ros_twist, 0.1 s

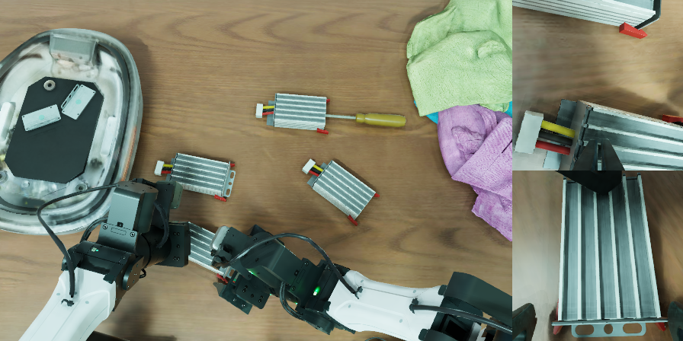R 170 63 27, 30 61 -73, 89 -46 -2, 83. L 214 145 46, 35 -38 -86, -13 -93 35, 3. Camera 30 27 906, 33 -1 -94, 0 -100 1

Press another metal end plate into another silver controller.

right_twist: {linear: {x: -0.013, y: -0.029, z: 0.010}, angular: {x: -0.12, y: 0.05, z: 0.05}}
right_gripper: {position: 0.084}
left_twist: {linear: {x: 0.006, y: 0.000, z: 0.010}, angular: {x: 0.00, y: -0.05, z: 0.00}}
left_gripper: {position: 0.003}
